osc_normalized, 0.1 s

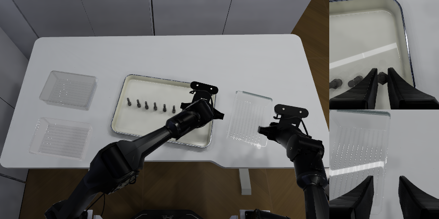R 279 -355 121, 56 -12 -82, -21 -98 0, 29. L 374 -131 64, 46 -16 -87, -30 -95 2, 12. Camera -14 -14 869, 44 2 -90, 1 -100 -2

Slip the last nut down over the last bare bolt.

[0.000, 0.000, 0.000, 0.000, 0.000, 0.000, 0.41, 0.000, -0.001, -0.015, 0.000, 0.000, 0.000, 1.00]
